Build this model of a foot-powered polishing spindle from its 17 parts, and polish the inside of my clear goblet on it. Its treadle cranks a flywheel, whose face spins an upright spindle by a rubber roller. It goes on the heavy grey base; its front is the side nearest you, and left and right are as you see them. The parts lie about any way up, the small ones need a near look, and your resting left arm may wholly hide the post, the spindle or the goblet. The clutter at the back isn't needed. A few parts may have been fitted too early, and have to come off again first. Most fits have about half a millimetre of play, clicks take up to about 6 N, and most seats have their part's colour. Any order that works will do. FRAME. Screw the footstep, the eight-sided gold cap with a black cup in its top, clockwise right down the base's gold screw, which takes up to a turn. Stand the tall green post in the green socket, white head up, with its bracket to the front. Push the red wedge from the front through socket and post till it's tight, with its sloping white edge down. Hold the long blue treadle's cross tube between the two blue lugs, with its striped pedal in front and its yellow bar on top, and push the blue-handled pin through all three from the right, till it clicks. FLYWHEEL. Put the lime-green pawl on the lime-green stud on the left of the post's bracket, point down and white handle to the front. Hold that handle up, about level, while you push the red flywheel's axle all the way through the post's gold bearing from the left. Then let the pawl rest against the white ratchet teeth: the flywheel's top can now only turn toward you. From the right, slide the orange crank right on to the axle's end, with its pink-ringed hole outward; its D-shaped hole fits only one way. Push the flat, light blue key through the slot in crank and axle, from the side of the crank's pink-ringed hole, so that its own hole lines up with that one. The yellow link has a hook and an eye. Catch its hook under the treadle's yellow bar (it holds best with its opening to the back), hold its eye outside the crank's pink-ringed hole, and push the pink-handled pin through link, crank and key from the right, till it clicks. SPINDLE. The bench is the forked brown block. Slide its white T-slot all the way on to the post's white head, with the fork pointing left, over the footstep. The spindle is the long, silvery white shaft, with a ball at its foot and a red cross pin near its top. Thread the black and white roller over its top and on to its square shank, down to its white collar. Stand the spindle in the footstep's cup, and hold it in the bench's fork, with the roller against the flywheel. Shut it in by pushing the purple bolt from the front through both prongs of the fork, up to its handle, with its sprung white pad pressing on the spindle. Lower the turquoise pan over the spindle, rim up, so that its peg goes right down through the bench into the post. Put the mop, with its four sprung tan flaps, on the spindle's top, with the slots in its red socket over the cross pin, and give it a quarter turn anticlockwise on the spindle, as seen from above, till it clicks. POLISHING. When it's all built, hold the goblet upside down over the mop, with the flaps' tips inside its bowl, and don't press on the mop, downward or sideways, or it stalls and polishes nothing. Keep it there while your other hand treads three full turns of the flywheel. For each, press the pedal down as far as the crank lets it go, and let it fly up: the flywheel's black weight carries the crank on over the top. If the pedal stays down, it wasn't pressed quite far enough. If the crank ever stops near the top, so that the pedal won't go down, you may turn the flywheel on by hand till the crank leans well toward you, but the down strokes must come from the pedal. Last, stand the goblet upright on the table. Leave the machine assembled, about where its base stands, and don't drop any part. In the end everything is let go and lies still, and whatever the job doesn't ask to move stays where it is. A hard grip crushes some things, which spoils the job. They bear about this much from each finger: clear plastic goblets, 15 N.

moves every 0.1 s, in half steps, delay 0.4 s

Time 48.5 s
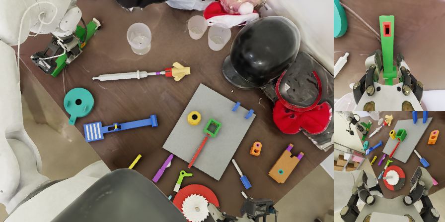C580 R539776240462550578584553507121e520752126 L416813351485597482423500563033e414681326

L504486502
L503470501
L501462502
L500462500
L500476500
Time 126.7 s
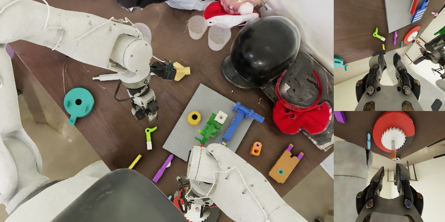C580 R520785232492590457598500482030e565680212 L487780295519584449571452448020e415675325

R511512509497502499500 L502498503
R509512511497502499500 L502498503499504498500
R508510509 L501496502498504497500
R508512509497502499500 L502496503496504498500
R506508508
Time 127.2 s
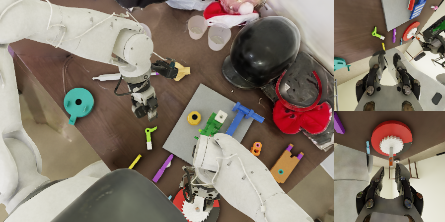C580 R522790236489587453598500479030e562683217 L487779296518581444568449447020e416676325

R503504505
hold
hold
hold
R499524488
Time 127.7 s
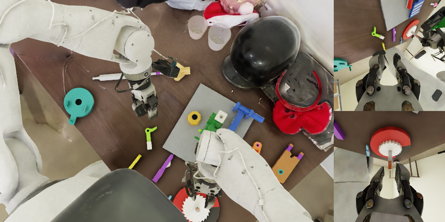C580 R523792237489586451597500477030e561685219 L487779296517580442565447446020e416676325

R497546478
R493556464
R493554464
R495534474
R497524481
R498526482
R499518484500500500470
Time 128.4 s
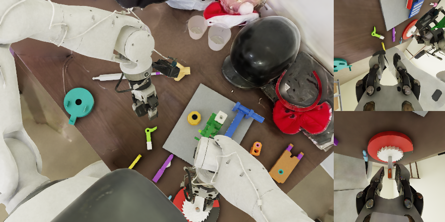C580 R523800234489587452597500477030e562690219 L487779296517580442565447446020e416676325

R499506491500500500470
R499500496500500500483
R501500497499500498486
R501500497499500498486
R501500497498500501486
